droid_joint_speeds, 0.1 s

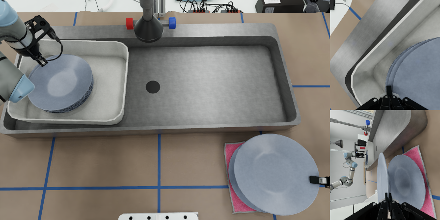R joints 14 -113 82 50 91 99, 215 -474 132, 19 89 -41, -9 -40 -91, 4. L joints -57 -119 -77 -103 -113 1, 675 452 83, 17 17 -97, -68 -69 -24, 0. Camera 193 -13 801, 35 -2 -94, -2 -100 2

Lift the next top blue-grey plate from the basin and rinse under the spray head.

[0.00, 0.00, 0.00, 0.00, 0.00, 0.00, 0.99, 0.01, 0.02, -0.10, 0.08, 0.00, -0.01, 1.00]
